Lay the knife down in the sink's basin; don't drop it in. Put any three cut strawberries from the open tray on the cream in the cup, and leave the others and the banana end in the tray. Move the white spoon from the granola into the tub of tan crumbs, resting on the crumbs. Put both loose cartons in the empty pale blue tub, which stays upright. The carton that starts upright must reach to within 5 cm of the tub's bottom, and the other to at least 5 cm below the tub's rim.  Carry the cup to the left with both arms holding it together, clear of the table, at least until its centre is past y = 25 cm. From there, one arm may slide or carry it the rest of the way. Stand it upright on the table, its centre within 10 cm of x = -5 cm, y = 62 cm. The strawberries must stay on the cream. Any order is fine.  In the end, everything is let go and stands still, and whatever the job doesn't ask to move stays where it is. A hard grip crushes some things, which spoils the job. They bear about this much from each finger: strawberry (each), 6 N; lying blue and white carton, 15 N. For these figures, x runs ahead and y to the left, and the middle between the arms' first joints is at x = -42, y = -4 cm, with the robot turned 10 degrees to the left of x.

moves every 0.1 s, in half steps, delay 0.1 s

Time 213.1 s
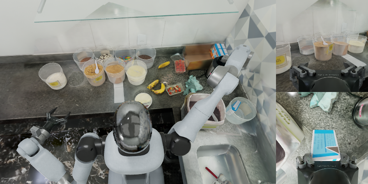C560 R665753405517598486565500576078e598652350 L378754367534525591594501465102e415773245

R584488417481502485500
R576488416483506485500
R568488414483512487500
R562488415485514489500
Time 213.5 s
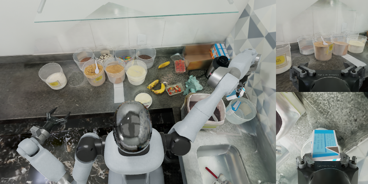C560 R684750385527592471567504574078e601655350 L378754367534525591594501465102e415773245

R560490417487514489500
R556490421489514489500
R541490442494512492500
R528494460496508494500
